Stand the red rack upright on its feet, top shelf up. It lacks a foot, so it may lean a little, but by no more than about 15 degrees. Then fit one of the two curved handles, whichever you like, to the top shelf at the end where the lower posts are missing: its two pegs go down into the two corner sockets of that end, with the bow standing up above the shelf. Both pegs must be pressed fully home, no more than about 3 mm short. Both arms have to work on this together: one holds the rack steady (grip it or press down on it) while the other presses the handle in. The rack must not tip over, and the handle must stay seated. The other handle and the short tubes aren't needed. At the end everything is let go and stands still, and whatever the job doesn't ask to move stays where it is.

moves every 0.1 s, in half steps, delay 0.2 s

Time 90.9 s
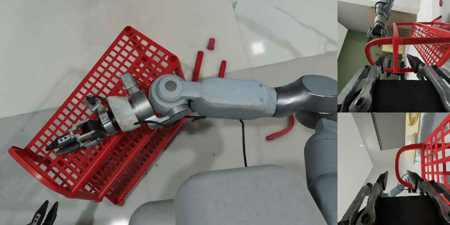C576 R431726283410506457508600496054e589728312 L426754255538496593517599497054e425677153

R500496503 L498496501
hold
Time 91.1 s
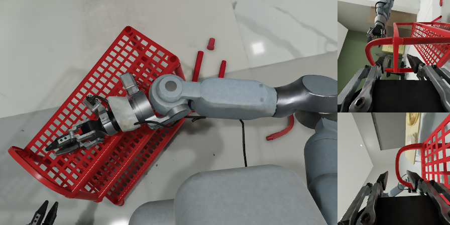C576 R431725283410506457508600496054e589728312 L426754255538496593517599497054e425677153

hold
hold
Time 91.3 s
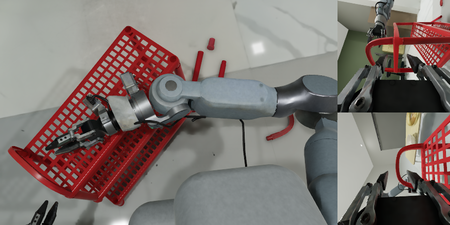C576 R431725283410506457508600496054e589728312 L426753256538496593517599498054e425677153

hold
hold
